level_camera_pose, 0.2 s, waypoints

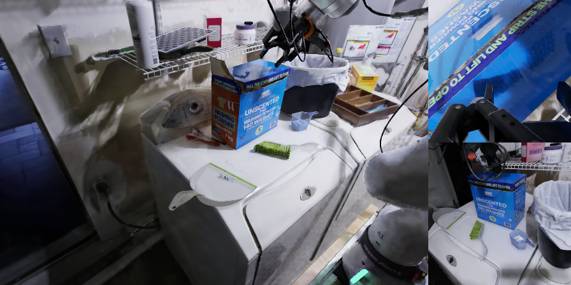R 208 245 870, -52 84 16, -85 -49 -18, 75. Camera 570, 1 58 81, 100 -1 0
R552561468448584516415451482075

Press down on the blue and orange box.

R548555456454588514413459472035
